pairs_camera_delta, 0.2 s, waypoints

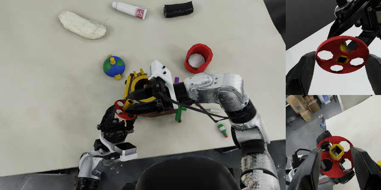R -30 23 490, -96 20 17, -1 -66 75, 37. L -41 33 501, 37 -78 -51, 78 -5 63, 60. Camera 686, 0 -37 -93

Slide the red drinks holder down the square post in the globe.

R: position x=-3 y=+0 z=+2 rotation rx=+0.4 ry=+0.1 rz=+0.1 grip=-5 | L: position x=+0 y=+0 z=+0 rotation rx=-0.1 ry=+0.0 rz=-0.1 grip=-41
